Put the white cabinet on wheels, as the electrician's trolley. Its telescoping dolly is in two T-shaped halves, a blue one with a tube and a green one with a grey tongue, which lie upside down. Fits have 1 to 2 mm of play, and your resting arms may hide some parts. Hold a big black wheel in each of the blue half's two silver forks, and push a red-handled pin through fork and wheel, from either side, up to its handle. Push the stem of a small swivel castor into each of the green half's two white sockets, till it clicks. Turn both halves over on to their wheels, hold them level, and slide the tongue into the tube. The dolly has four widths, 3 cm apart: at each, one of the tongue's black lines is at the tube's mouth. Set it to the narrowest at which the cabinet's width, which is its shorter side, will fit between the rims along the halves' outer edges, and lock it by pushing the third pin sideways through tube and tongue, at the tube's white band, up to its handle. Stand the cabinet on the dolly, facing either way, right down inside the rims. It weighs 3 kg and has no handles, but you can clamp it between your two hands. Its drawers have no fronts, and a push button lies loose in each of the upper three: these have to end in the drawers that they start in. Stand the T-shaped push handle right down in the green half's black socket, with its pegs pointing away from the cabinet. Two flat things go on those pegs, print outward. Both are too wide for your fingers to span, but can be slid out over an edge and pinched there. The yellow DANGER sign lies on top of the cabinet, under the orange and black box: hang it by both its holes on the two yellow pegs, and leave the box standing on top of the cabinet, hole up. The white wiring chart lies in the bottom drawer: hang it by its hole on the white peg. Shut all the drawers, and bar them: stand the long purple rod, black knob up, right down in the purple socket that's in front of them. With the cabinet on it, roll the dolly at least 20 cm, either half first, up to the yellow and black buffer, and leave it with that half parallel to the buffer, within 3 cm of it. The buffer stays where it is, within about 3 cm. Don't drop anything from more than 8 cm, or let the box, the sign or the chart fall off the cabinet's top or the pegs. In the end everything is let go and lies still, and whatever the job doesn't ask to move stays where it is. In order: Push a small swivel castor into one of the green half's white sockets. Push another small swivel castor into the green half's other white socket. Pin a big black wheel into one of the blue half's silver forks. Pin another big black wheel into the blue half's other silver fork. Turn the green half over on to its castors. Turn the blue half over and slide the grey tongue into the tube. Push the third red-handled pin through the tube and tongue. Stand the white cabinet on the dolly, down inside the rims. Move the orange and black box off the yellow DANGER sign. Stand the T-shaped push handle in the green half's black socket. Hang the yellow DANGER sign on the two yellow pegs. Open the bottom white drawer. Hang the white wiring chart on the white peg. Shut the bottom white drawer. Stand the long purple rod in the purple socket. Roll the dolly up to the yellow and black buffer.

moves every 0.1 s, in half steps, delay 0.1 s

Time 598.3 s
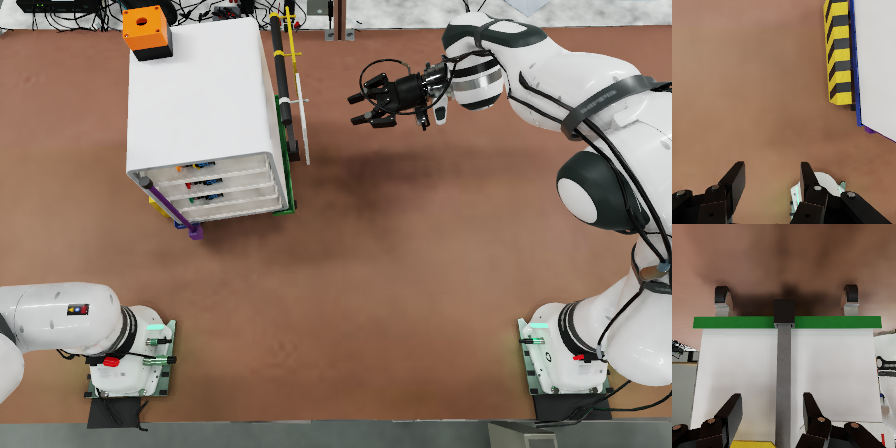C569 R509705402407535489512503401056e601613316 L344644349500600500600500503050e373600237

done
